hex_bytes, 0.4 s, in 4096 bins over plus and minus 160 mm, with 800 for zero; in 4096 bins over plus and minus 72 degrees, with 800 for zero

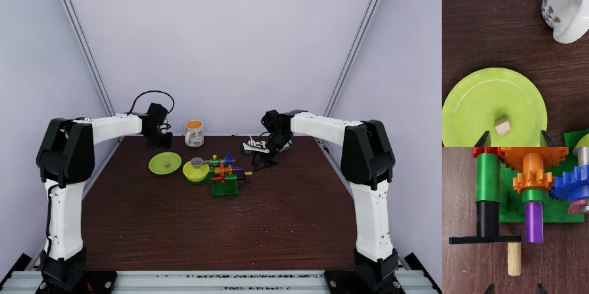R 139 547 547, -49 87 -5, -9 0 100, 32. L -241 550 672, 8 86 51, 100 -8 -2, 39. Camera 665, 0 63 77, 100 -1 0

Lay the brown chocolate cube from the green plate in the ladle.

7F77F78157FD7FE7F4A9678E7BC8348257C380795F
